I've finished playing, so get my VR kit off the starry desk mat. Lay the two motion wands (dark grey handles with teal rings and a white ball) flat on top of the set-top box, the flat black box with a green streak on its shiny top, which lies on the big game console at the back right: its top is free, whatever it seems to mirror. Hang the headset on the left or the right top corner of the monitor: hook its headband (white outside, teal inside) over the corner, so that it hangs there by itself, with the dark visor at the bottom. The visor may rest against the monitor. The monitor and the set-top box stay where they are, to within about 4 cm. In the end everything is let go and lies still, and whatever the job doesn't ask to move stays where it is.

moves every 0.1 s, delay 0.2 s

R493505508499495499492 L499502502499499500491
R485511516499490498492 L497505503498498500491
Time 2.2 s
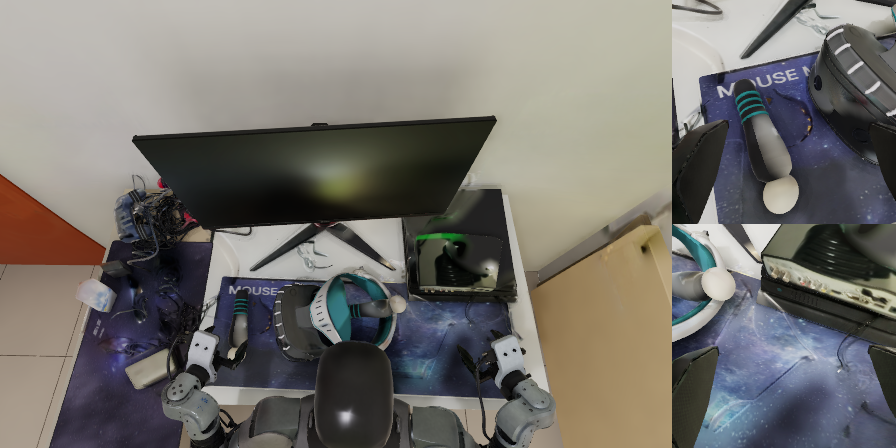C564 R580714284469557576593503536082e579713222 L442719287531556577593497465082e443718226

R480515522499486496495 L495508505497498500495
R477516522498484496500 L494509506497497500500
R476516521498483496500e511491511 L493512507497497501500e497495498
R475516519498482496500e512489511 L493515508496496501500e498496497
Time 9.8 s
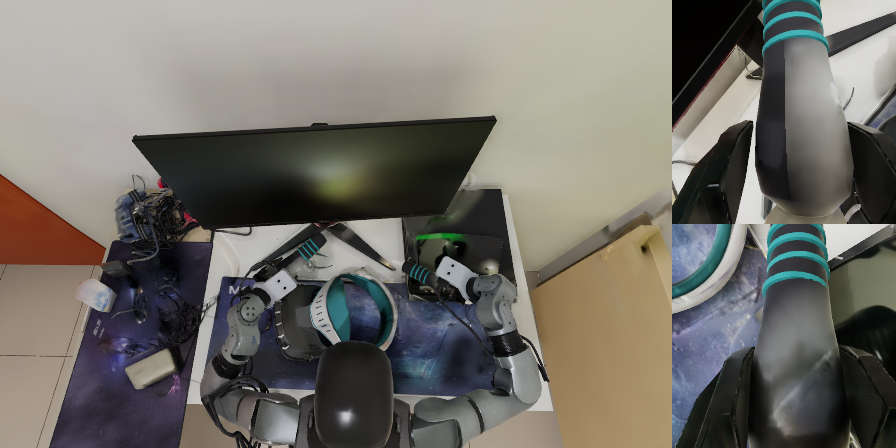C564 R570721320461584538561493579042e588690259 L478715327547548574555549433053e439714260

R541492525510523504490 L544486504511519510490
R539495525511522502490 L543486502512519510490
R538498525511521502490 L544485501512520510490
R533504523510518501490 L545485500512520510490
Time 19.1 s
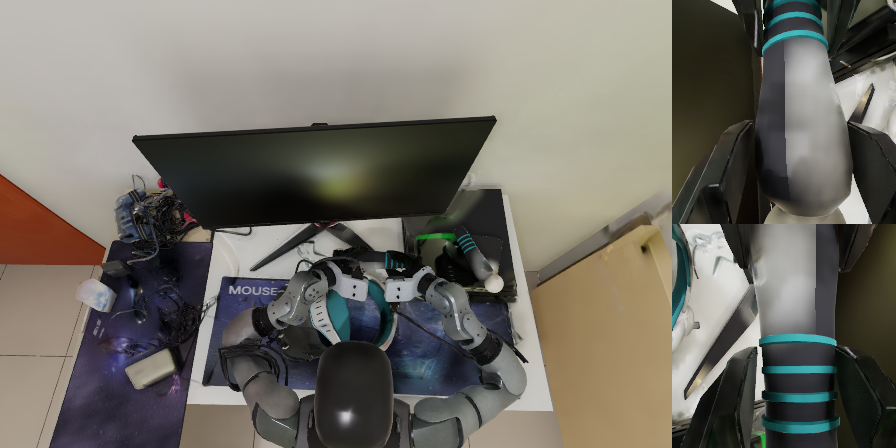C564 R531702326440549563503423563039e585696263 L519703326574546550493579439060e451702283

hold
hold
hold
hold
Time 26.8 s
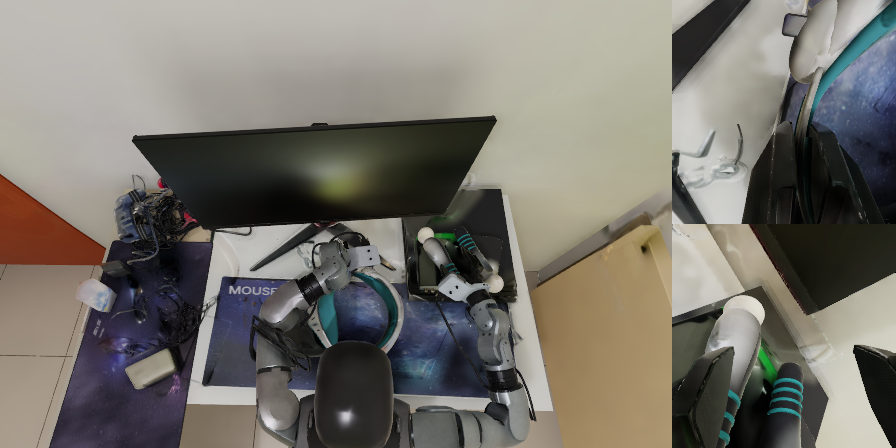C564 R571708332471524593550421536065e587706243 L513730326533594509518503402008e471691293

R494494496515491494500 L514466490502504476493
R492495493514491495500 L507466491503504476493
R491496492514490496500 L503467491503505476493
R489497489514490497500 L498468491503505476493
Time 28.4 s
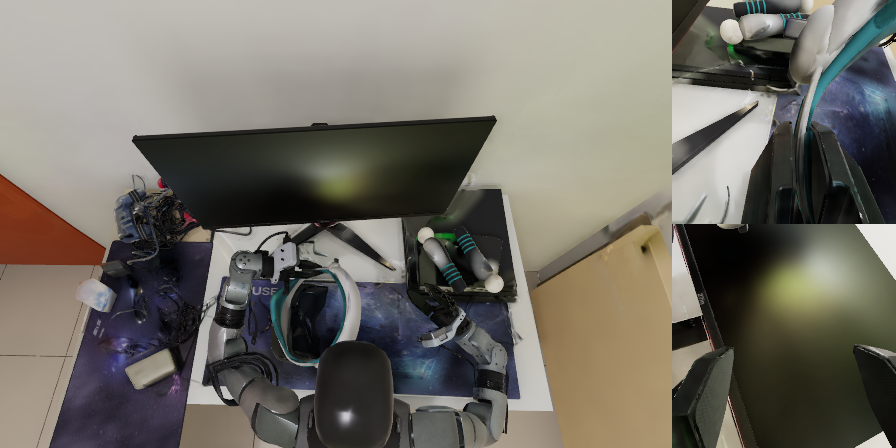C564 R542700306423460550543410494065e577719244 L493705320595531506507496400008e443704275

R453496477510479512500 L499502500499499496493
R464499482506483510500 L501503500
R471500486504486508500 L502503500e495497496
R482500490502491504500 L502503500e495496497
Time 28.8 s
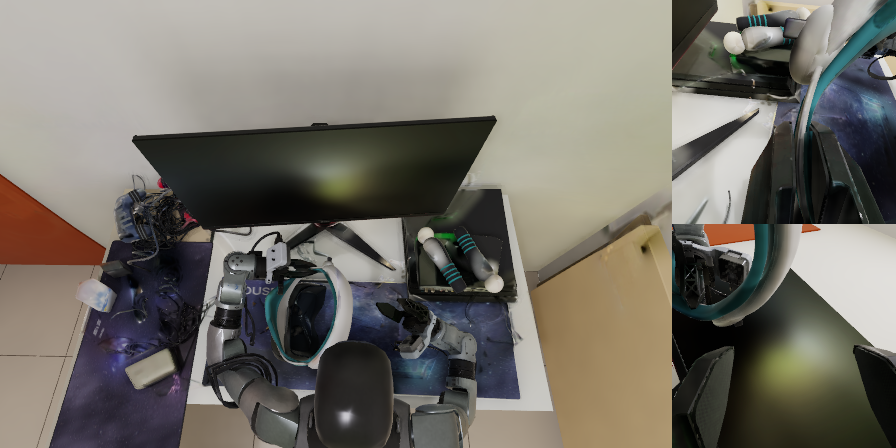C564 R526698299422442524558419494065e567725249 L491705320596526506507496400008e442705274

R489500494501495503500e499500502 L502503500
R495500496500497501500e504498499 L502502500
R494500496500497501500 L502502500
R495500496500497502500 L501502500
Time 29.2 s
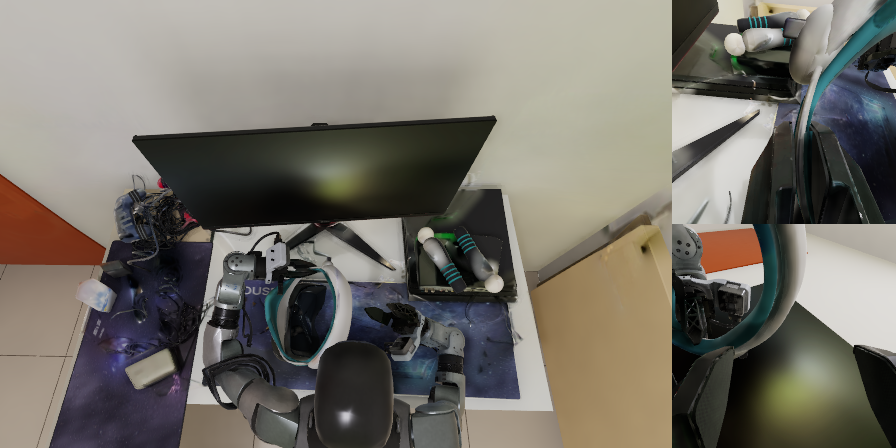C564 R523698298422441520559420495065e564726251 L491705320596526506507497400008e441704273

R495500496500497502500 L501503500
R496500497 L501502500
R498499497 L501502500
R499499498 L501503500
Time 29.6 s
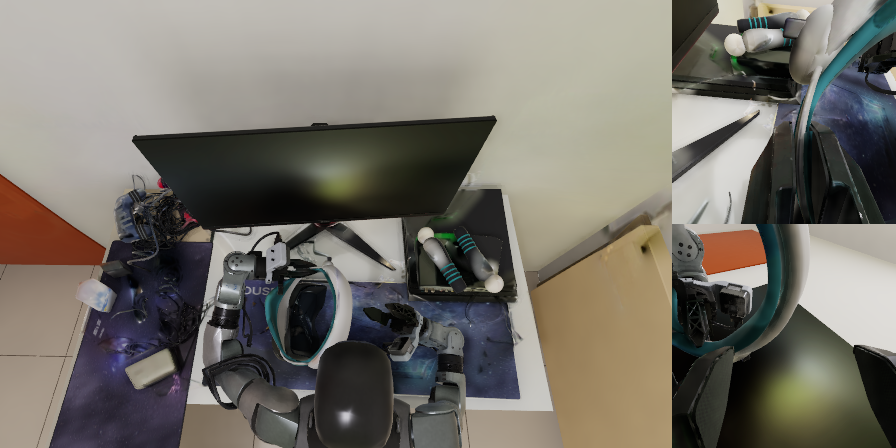C564 R522698297422440519560420496065e565726251 L491705320596526506507497400008e441704273

L501502500
L501502500
L502502500
R500498500e501500500 L501502500
R498497502500499502500e501499502 L501503500
R494495504500498504500e502498505 L501503500
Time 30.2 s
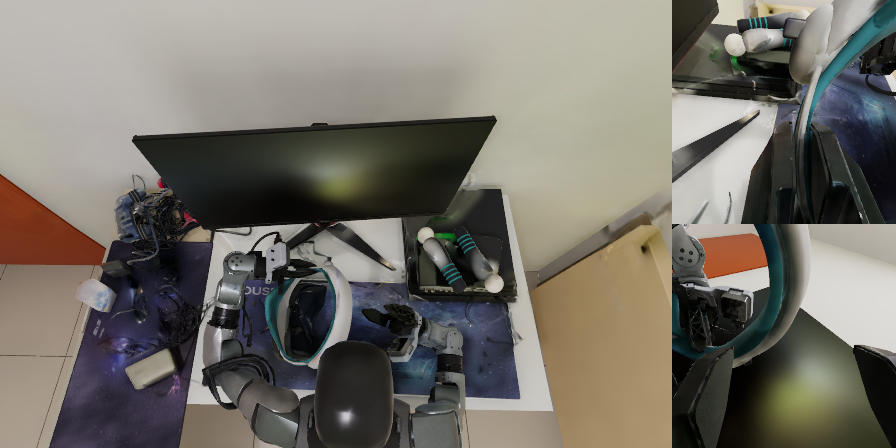C564 R522698297422439518561421497065e565726252 L491705320596526506507497400008e441704273

R491493506500498506500e503496508 L501502500
R488495506500498506500e503495510 L502502500
R486495505501497507500e503494511 L502502500
R485495502503497507500e503493513 L502503500
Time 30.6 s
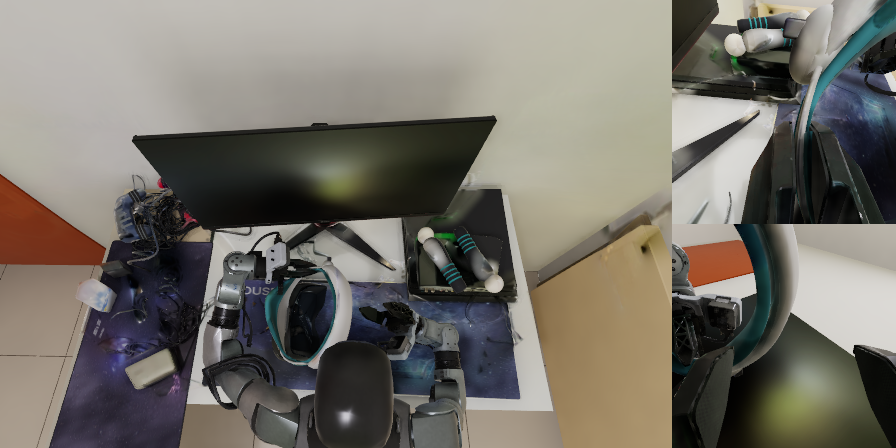C564 R519695298428432515568427499065e565724255 L491705320596526506507497400008e441704273

R485497500504497507500e504492514 L502502500
R487499497505497507500e504492513 L501502500
R488500494506497506500e503492512 L501502500
R491502492506498506500e503492511 L502502500
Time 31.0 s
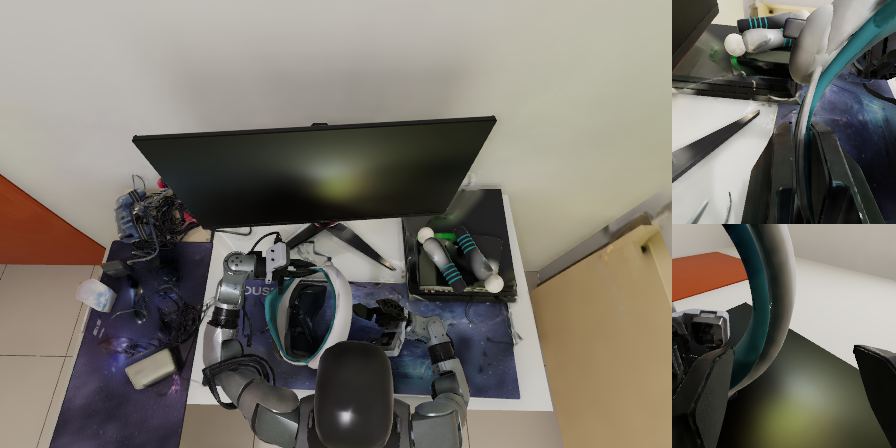C564 R516692298435425509575434499065e566722258 L491705320596526506507497400008e441704273

R494502491506498505500e503493509 L502502500
R496502490506498504500e503494508 L501503500
R498502491506498503500e502495506 L501502500
R498502494505499502500e501496505 L502502500
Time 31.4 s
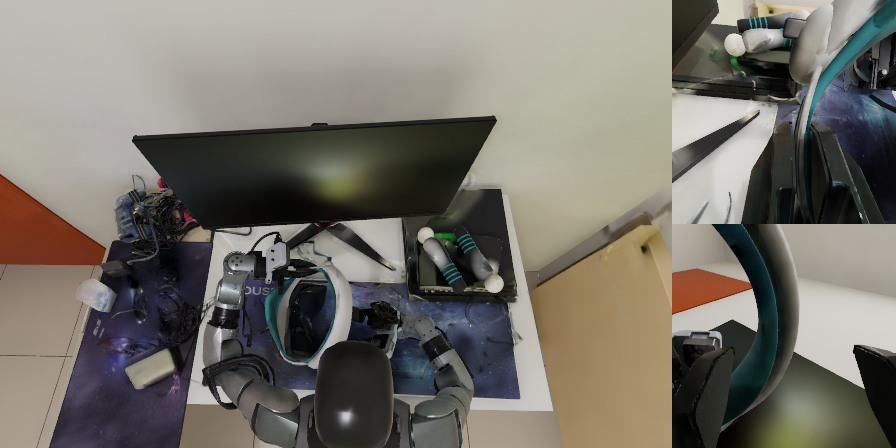C564 R514693294441419501581441498065e567720262 L491705320596526506507497400008e441704273

R499501497503500500500e500498503 L502503500
L501502500
L501502500
L501503500
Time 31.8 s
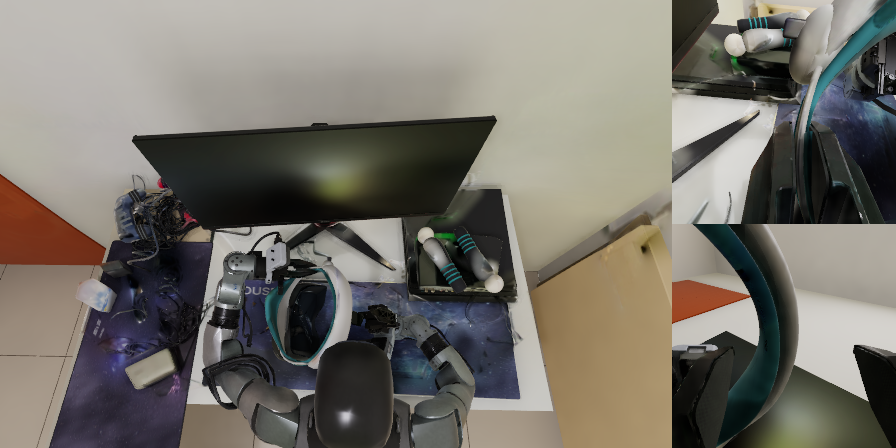C564 R513693293443418499582443498065e568719263 L491705320596526506507497400008e441704273

L501502500
L501502500
L502503500
L502502500
L501502500
L501502500
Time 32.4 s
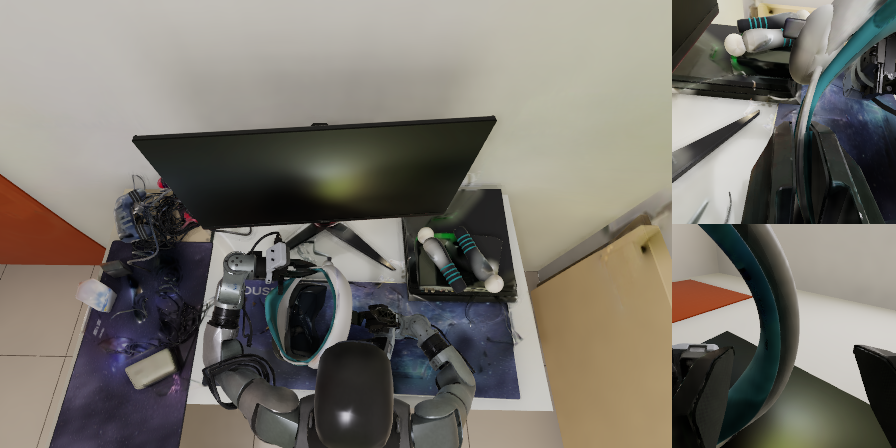C564 R513693293442419498581442496065e568719263 L491705320596526506507497400008e441704273

R494492500 L502502500
R488484499501499500500 L502503500
R486475500 L501502500
R484471500 L501502500
R484470500501499502500 L502503500
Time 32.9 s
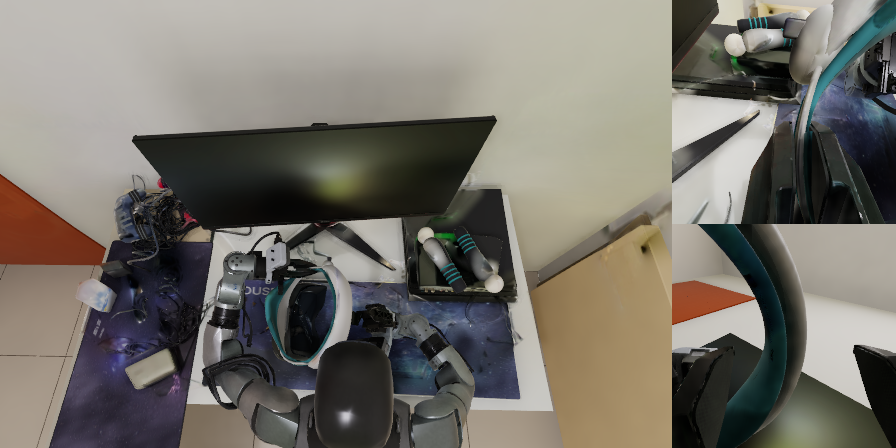C564 R509688293440420497580441496065e567719264 L491705320596526506507497400008e441704273

R484470500 L502502500
R487475500 L501502500
R490479500500499502500 L501502500
R495487500 L501502500
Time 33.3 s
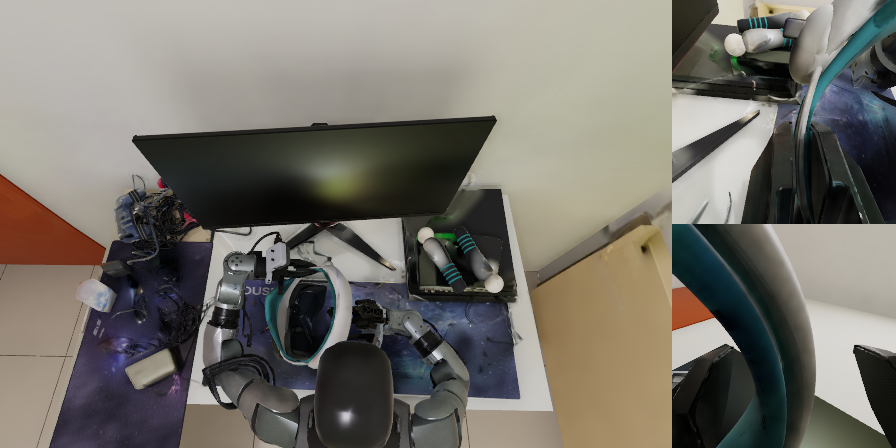C564 R503680292441420496581441496065e565719266 L491705320596526506507497400008e441704273

R499493500 L502503500
R501497500 L502503500
R501497500 L501502500
R501497500 L501502500
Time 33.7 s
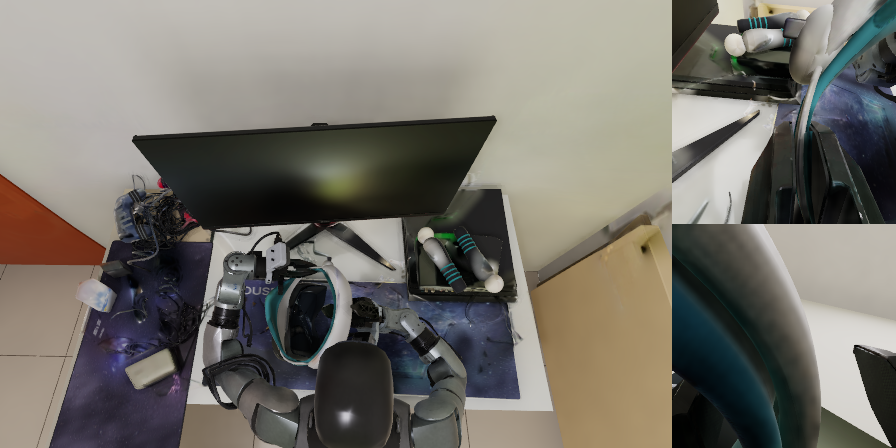C564 R502678292441419495581441496065e564719267 L491705320596526506507497400008e441704273

R501497500 L502502500
R500497500 L502502500
L501502500
L501502500
L502502500
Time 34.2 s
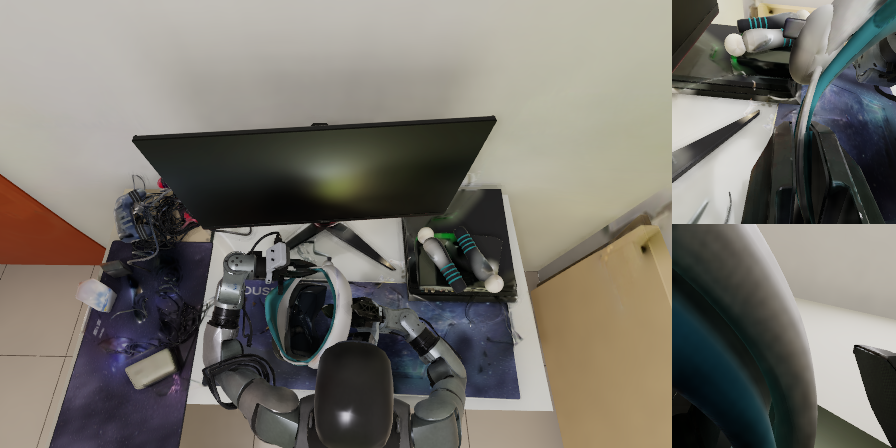C564 R502677292442419495581442496065e564719267 L491705320596526506507497400008e441704273

L502503500
R500500500500500500460 L501503500
R500500500500500500460 L501502500
R500500500500500500460 L501502500
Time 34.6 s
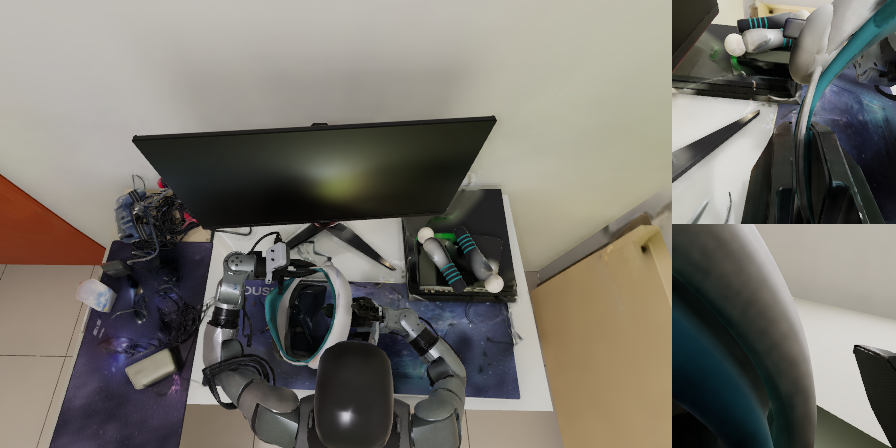C564 R502677292442419495581442496043e563719267 L491705320596526506507497400008e441704274

R500500500500500500467 L502503500
R503498499500500502479 L501503499
R504497499501499503481 L501503499
R504498499501499503481 L501503499
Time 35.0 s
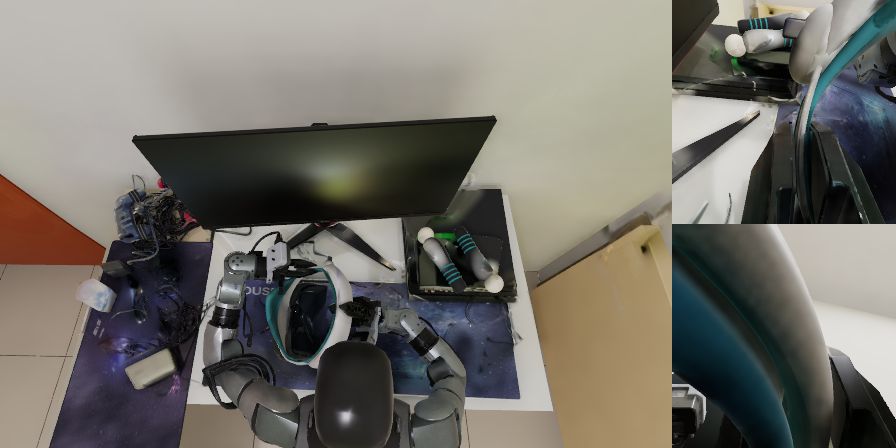C564 R501678293440420496580440496020e563718267 L491705321597525506508496400008e441704274

R503498499500499502481 L500503499
R502498499 L500503499
R502498499 L500503499
R502498499 L500503499
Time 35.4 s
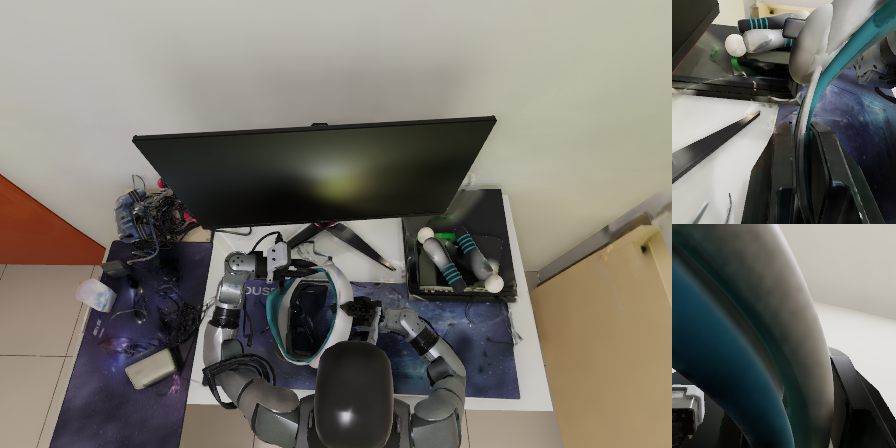C564 R502678293440420495580441496020e563718267 L492705321597525506507497400011e441704274

R502498500 L500503499
R502498499 L500503499
R502498500 L500503499
R502498499 L500503499
R502498499 L500503499
R502498500 L500503499
R502498500 L500503499
R502498499 L499501500499500499529
R502498499 L499499500500500500530
R502498499 L496498501500499500522
R501498499 L493497501500499501505
R501498499 L487493501
R501498500 L483489501
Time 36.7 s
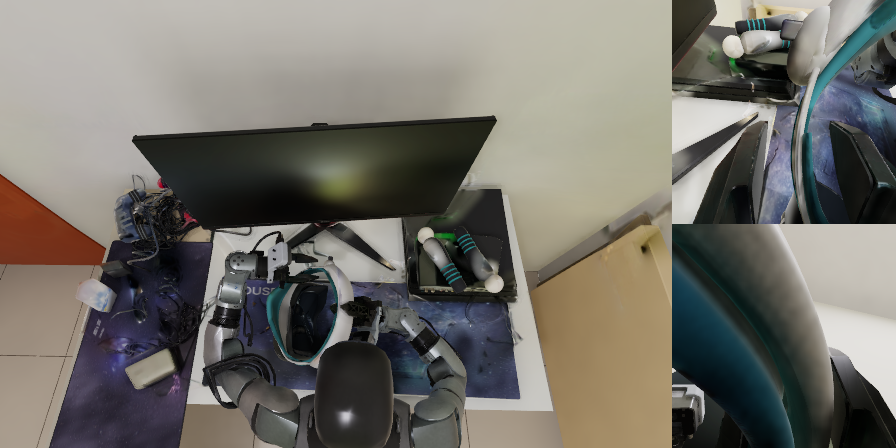C564 R502678293441420495580441496020e564718267 L491704321596526506507496400036e441702274

R501497501 L471481503500494499500e488482492
R501495501 L460474505501489499500e484478488
R505488504500504500490 L456472508501484497500
R508481507501507500490 L457473511501481496500
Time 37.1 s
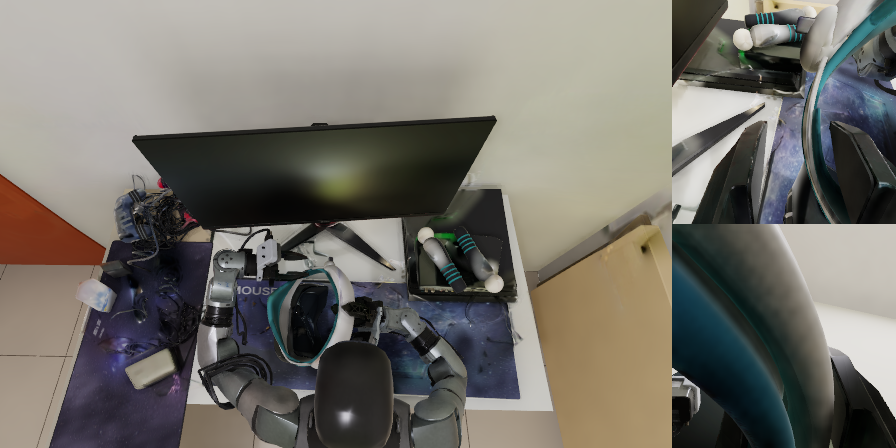C564 R503677292441419495581441497020e564718267 L481701322595529513515496401036e438699272

R515472513500515500490 L460476514501480497500
R519468518499520499490 L464479514501481497500
R522467519499523499490 L471483512501485497500
R522468519500524500490 L475485510502487498500
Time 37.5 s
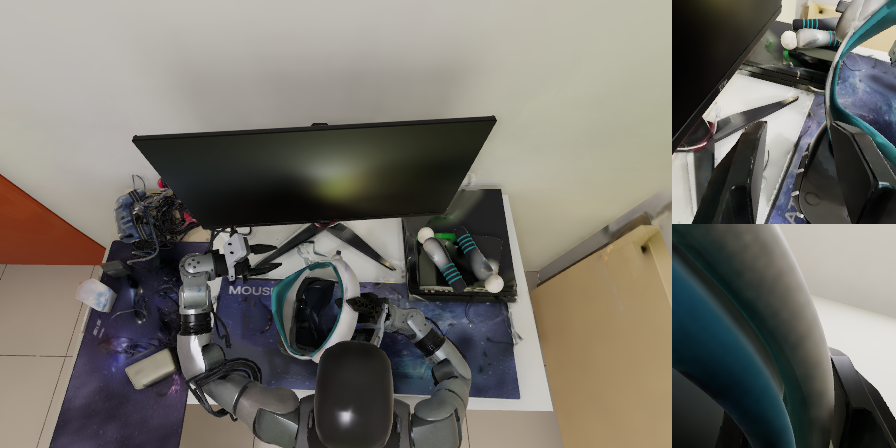C564 R506670296440420504579440487020e567717266 L468694327590528533536496407036e435693268

R523471518500524500490 L485489506502492498500
R523472518499524499490 L492493502501496499500
R524473517499524498490 L497494500
R526472516499524498490 L498495500e498493496
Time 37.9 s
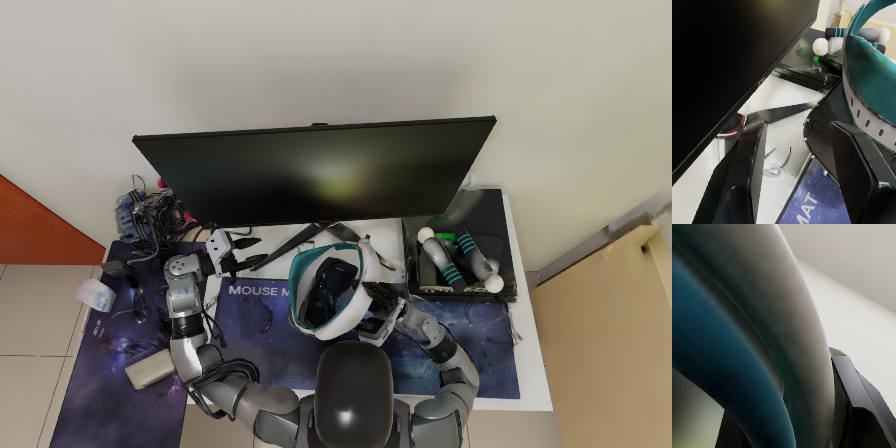C564 R514660302443421521572439467020e571716264 L462692329586526543545496411036e434691267

R528472516499524499490 L498496499e497493496
R531471516499525499490 L500495499
R535468514499526499490 L501497499
R540464512500527499490 L500497499
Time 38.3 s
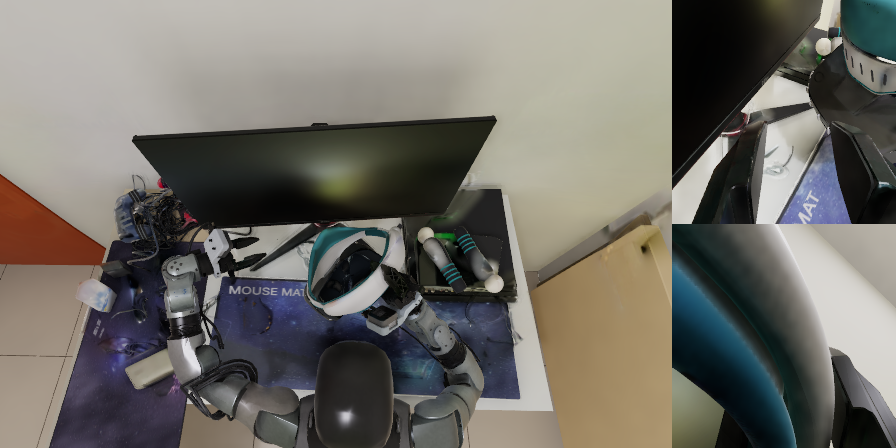C564 R522651308449423538561437452020e573714264 L461691329586527543546496411036e434690267

R548459509499528500490 L500498499
R555455508498529501490
R562453505498529502490
R568452504498529504490
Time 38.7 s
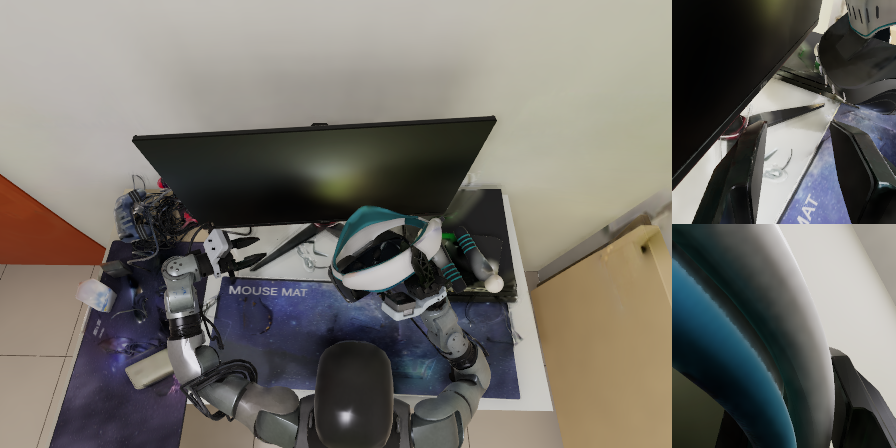C564 R536639311462425554544434439020e576709266 L461690329586525544546496411036e434690267

R568455502498528504490
R567458501497528505490
R559465500497525505490
R554469499498523505490
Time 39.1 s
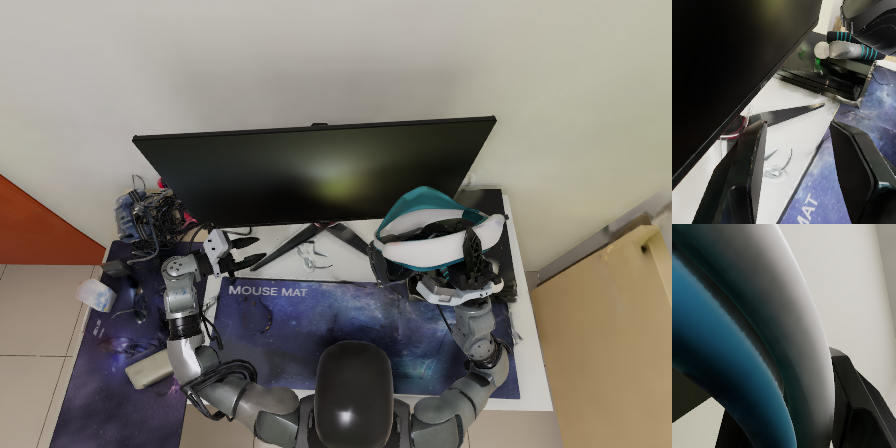C564 R556624312481426565527432431020e581698267 L461690329586526544546496411036e433690266

R544476499499520504490
R538480497499518503490 Le499495498
R526487497500513501490 Le499495498
R518492497501509500490
